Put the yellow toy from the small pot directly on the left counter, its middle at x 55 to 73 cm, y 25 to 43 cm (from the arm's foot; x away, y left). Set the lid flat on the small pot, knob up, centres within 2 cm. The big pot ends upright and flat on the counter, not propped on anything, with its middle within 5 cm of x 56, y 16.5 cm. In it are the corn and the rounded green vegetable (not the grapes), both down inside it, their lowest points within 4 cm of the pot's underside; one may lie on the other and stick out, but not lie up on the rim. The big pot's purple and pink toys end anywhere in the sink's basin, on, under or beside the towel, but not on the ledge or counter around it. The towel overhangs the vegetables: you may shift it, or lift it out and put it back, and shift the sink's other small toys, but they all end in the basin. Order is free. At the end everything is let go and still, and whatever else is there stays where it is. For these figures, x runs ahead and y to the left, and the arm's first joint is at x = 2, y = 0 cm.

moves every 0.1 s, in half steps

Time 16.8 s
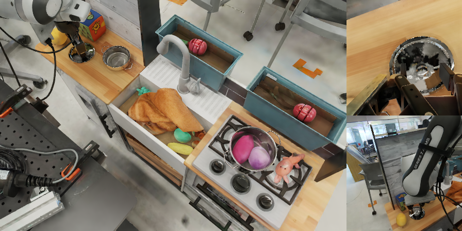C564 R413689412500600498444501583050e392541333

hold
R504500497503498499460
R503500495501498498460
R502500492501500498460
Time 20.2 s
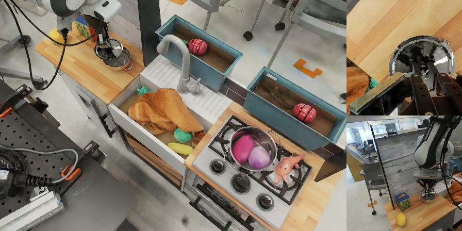C564 R443672402501600501484500599016e400528326

R535532515497516501490
R523536516499512502490
R516538517499510502490
R514540518499508502490
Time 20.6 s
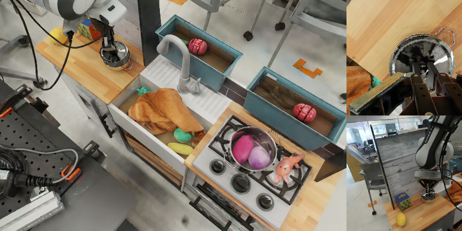C564 R447675402501600500489500599016e402531327

R514540518499506502490
R509536513499506502490
R506532510
R502530505
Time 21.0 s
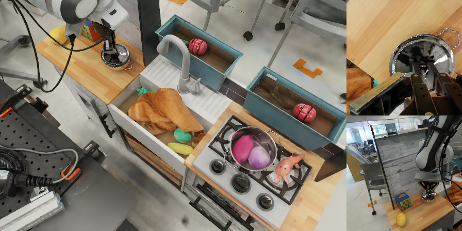C564 R448678401501600499490501599016e402533327

R503526508
R504522511
R505520512
R505518513
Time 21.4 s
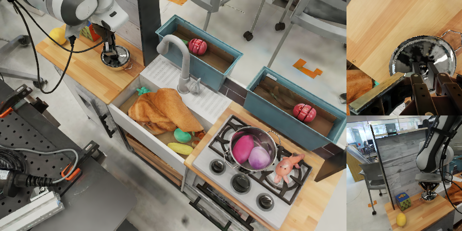C564 R447679400501600499490501600016e402534327

R505516513
R506516514
R505512513
R504508511
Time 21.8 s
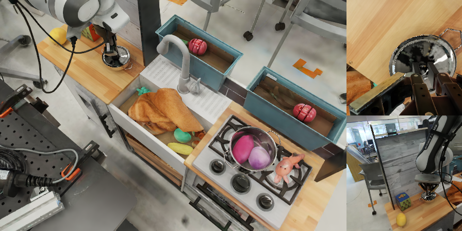C564 R448681401501600499492501600016e403536328

R501504507
hold
hold
R499496497
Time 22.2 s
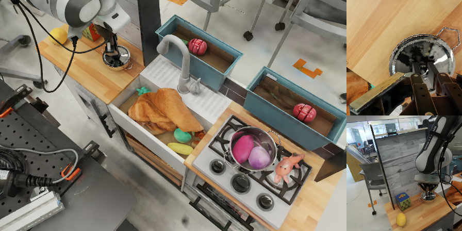C564 R448681403500600500492500600016e403537328

R499496497
R500498496
R500498496
R499498497
R497498496
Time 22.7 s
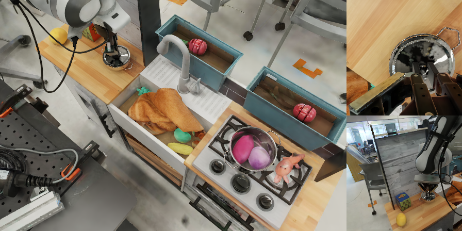C564 R448681403501600500492500600016e403537328

R497498496
R497498496
R497496496500500500514
R497496496500500500514
R497496496500500500514
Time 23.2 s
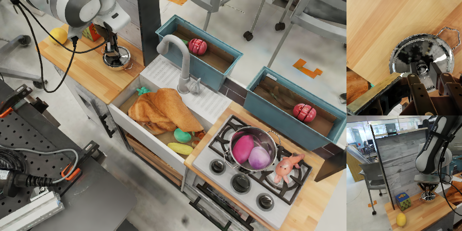C564 R448681403501600500492500600027e403537328

R497496496500500500507
R495468487
R495440478
R494406435
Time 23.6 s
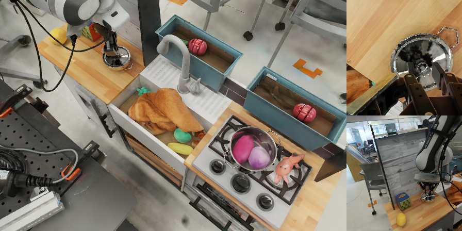C564 R448678402501600500492500600030e403533326

R497382394
R514376358498494499500
R529376336497488501500
R560398333497478501500
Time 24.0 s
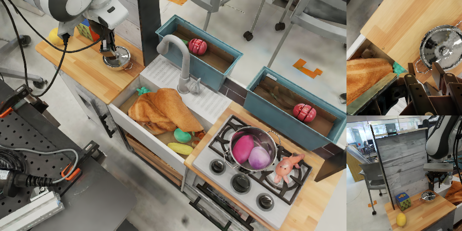C564 R452662386501600499491501600030e404516318

R584418338500470500500
R608442352500464500500
R622460368502460501500
R628470380502456501500
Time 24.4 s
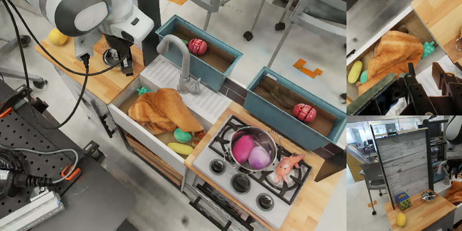C564 R467654366501600499477502597030e409506307

R629476387502456501500
R626476388502454501500
R625476390502454501500
R628474393501454503500
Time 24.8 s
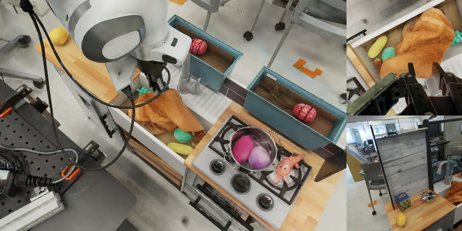C564 R489651344502600500455501589030e418505296

R633474398501456503500
R642478407501460503500
R653486415501464503500
R661500434501470503500
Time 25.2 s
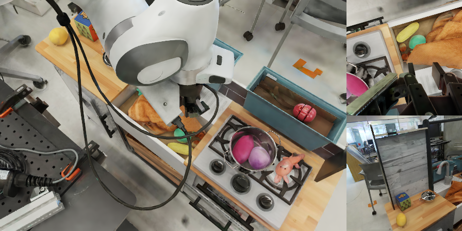C564 R509645327502600500439501579030e426507288

R668512449501474503500
R662524470501480503500
R654530482501484503500
R630532495501490503500
